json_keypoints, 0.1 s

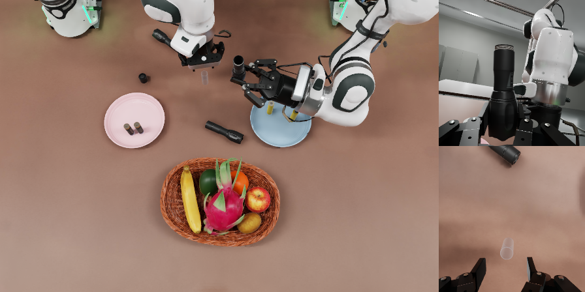R 254 -36 105, 0 0 -100, 18 -98 0, 57. L 384 68 274, -25 -94 24, -94 30 17, 38. Camera 856 33 1050, -33 -2 -94, 0 100 -2
{"right": {"points": [254.1, -35.4, 224.9, 247.0, 2.2, 104.8, 260.9, -74.0, 105.1]}, "left": {"points": [414.7, 180.4, 245.7, 357.2, 76.4, 279.1, 411.5, 59.3, 269.4]}}

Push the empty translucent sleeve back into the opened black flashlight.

{"right": {"points": [255.3, -34.2, 223.3, 248.2, 3.2, 103.1, 262.3, -73.0, 103.5]}, "left": {"points": [414.7, 180.2, 246.0, 375.0, 70.6, 276.2, 393.9, 64.7, 272.9]}}
